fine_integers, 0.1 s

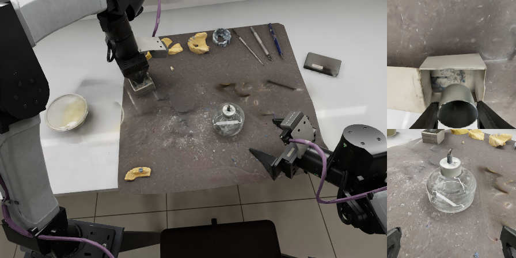R 274 -102 61, 51 79 -36, 84 -54 0, 89. L 425 249 59, -3 1 -100, -81 -59 2, 33. Camera 58 4 556, 40 12 -91, 14 -99 -7
27440,-10162,6101,-19464,-10627,-13436,8880,42454,24916,5925,27955,-14247,-547,3306

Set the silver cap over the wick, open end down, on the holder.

27440,-10162,6101,-19448,-10628,-13442,8960,42695,24865,7589,28031,-14283,-134,3010
